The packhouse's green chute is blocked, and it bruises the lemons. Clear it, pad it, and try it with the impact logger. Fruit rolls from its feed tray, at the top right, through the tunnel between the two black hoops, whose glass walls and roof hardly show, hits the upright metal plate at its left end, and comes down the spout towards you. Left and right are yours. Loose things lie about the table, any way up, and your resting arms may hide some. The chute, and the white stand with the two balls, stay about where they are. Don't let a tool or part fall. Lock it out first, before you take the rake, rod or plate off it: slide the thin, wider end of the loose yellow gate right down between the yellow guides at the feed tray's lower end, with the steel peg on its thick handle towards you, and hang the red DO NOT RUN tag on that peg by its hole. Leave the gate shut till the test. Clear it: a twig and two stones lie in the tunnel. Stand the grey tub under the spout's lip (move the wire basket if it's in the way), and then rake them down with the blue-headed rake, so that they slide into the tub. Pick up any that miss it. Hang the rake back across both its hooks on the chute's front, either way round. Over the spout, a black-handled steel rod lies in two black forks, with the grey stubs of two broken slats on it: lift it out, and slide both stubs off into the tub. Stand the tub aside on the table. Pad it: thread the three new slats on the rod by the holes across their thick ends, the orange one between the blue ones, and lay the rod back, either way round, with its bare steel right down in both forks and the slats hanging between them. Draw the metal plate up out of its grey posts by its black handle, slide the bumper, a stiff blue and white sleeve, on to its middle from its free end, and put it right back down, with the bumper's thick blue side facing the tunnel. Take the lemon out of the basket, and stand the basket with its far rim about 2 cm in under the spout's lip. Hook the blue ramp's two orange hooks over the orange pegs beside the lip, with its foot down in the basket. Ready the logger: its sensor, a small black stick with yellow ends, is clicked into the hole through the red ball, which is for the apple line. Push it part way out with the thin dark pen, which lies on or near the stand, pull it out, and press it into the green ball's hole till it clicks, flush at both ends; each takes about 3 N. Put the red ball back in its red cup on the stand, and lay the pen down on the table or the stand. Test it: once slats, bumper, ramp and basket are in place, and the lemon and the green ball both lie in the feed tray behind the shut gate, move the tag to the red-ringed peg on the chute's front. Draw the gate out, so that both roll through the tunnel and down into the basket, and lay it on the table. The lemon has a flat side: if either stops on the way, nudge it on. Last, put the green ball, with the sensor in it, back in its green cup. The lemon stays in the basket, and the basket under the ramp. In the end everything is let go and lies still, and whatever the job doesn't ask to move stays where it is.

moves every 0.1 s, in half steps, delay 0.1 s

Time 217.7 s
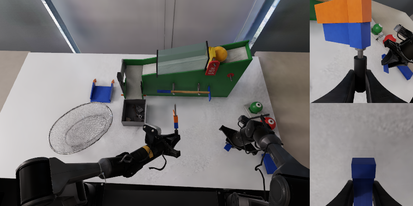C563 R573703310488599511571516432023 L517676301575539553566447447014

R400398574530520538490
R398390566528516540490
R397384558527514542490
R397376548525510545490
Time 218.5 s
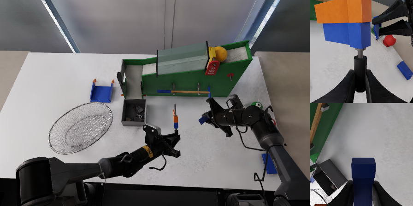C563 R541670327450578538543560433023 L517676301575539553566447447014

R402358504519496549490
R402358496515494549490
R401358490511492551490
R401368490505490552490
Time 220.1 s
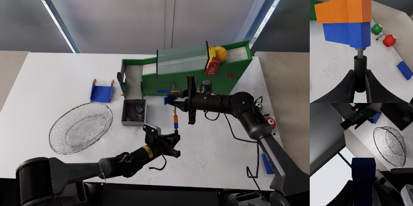C563 R507644328414540531507570429023 L517676301575539553566447447014

R495486482506496506490
R497480488506496504490
R497476490506498504490
R497474490506498502490
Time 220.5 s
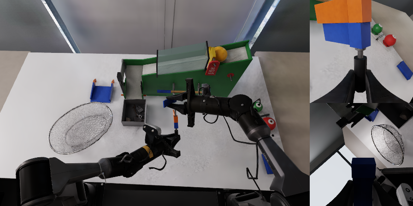C563 R507645328413539531507570429023 L517676301575539553566447447014

R498476492506498502490
R497476490506498504490
R498478492506498502490
R498484496
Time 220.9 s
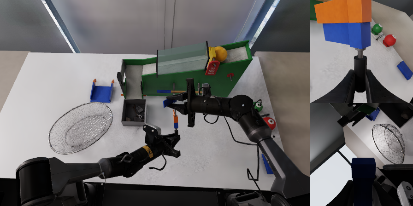C563 R507643327413538531506571430023 L517676301575539553566447447014

R498490498
R500494500
hold
hold
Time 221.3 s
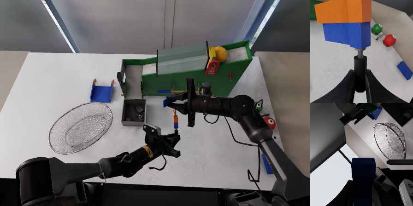C563 R506642327413538531506572431023 L517676301575539553566447447014

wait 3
R504504498
R506508496500502500490
R508510494
R510516493
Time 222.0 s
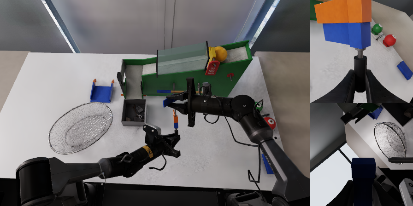C563 R506641326413537531507573432023 L517676301575539553566447447014

R508516498
R508514502
R506510504
R506508504
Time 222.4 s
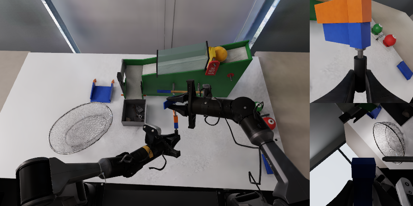C563 R507642325413537531507573432023 L517676301575539553566447447014

R506508504
R506508502
R504508502
R504506502
hold
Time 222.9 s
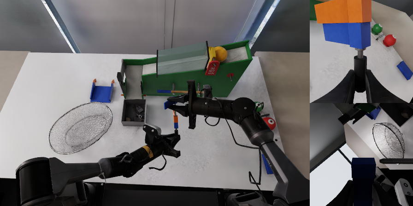C563 R507643325413538531506572431023 L517676301575539553566447447014

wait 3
R500504504
R500508506502500502490
R500508506
R500508506
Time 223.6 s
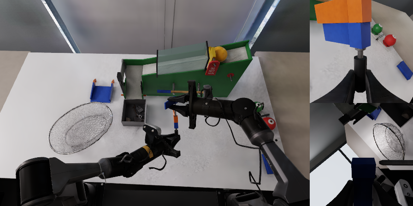C563 R508643326412536532506573432023 L517676301575539553566447447014

R500506504
R500508504
R500508504
R500508504
R500506504
R500506504
R500504504
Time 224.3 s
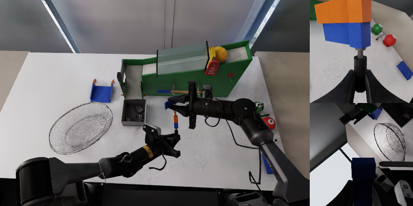C563 R508644326412536532506573432023 L517676301575539553566447447014

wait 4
R498500498
R498500494
R498504492
R497510488
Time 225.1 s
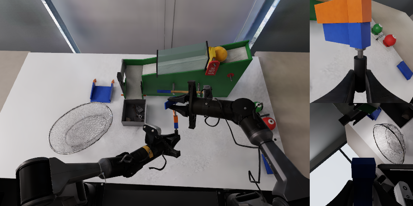C563 R508645326413537532506573431023 L517676301575539553566447447014

R497508486
R497506484
R497506482
R497506482
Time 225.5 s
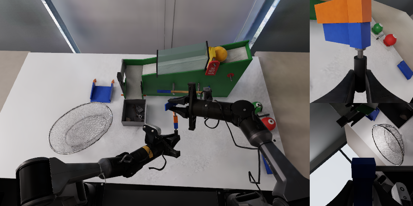C563 R508646325412536532505572431023 L517676301575540553566447447014

R497504486 L502496502
R497500488
R498498492
R498496492
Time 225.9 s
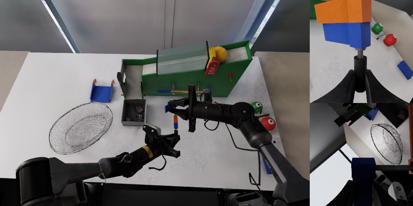C563 R508647324413537532505572431023 L517676301575540553566447447014

R498496492
R498496494
R498496496
R498498496
hold
